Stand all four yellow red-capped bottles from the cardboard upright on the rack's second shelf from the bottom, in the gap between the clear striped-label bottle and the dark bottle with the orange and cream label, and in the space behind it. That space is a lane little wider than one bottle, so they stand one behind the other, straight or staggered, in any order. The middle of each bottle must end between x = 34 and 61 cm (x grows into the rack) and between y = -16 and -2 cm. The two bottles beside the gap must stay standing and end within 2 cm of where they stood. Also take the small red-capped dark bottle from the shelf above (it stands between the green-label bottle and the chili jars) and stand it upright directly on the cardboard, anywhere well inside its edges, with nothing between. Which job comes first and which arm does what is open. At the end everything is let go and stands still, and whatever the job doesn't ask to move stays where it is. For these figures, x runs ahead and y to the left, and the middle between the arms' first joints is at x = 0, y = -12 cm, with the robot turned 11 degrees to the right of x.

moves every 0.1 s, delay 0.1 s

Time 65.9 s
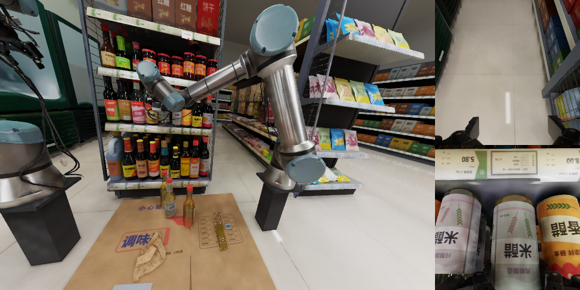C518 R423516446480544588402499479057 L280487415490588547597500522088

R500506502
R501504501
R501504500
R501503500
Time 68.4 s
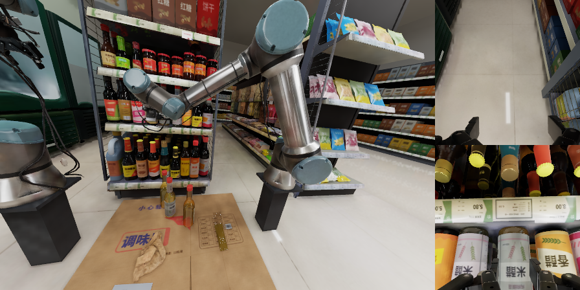C518 R426525429485542590401500483034 L280487415490588547597500522088

R498520520500500500473
R497514528500500500474
R496509531500500500478
R496506534500500499489
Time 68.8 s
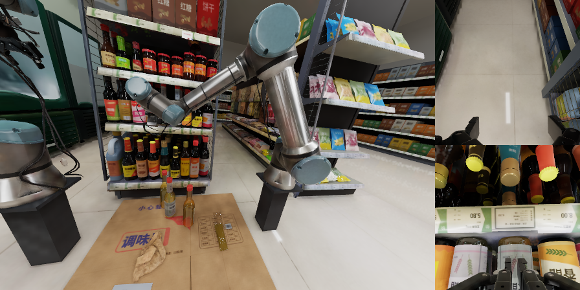C518 R426530433485542590401500484006 L280487415490588547597500522088

R496504535
R495503536
R495502536
R495502536
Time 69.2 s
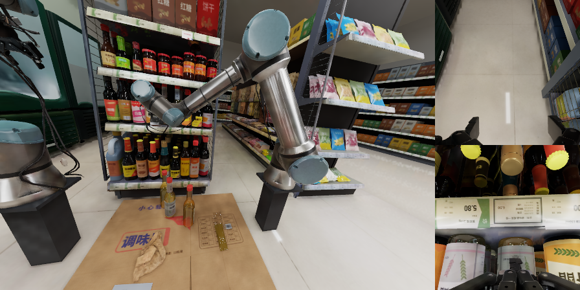C518 R425531441485542590401500484000 L280487415490588547597500522088

R496502532
R496502529
R497502521
R498502514
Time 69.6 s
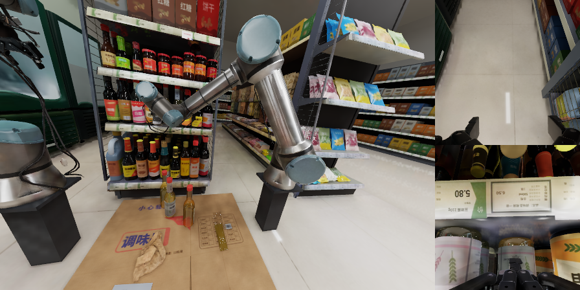C518 R424531449485542590401500484000 L280487415490588547597500522088

R499502508
R499502504
R500502502
hold
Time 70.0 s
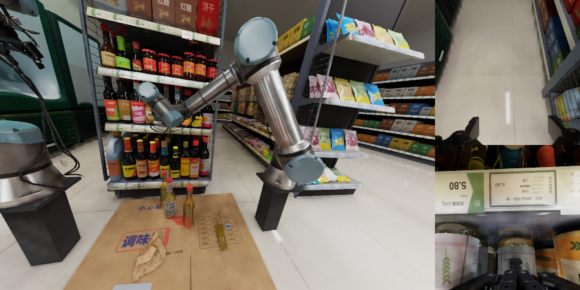C518 R423531451485542590401500484000 L280487415490588547597500522088

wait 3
R502500492
R503500485
R507499465
R511496448
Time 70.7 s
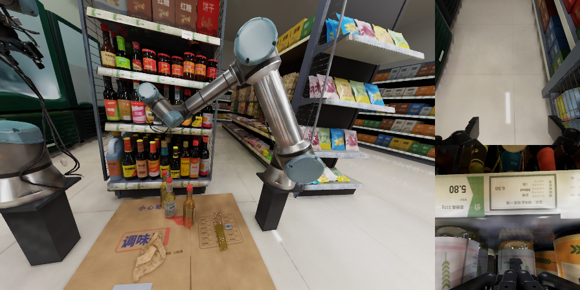C518 R424532450486542590401501484000 L280487415490588547597500522088

R515494429
R518493416
R522495408500501501500
R525498404
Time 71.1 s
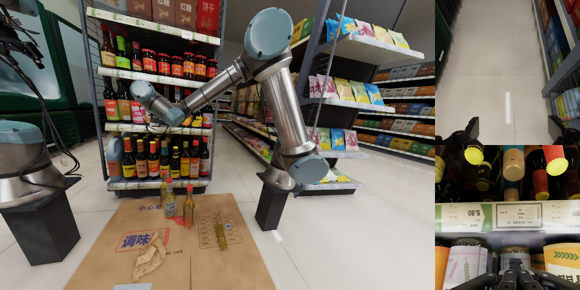C518 R427531435486542590401501484000 L280487415490588547597500522088

R533510405499503501540
R540522406498505500540
R548535410498507500540
R553546414497509500540
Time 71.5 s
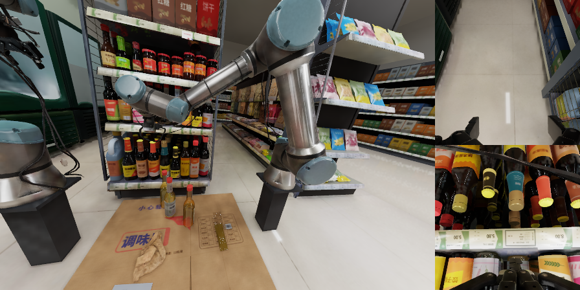C518 R434534412488543589401500486004 L280487415490588547597500522088

R557552418497510500540
R559556420497510500540
R560558421497511500540
R561560421497511500540
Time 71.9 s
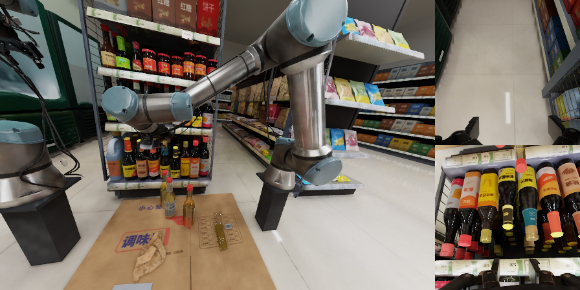C518 R446546392494546589400500494042 L280487415490588547597500522088

R561562421496511500540
R560561421496511500533
R559565425497511500517
R557569428498511500508
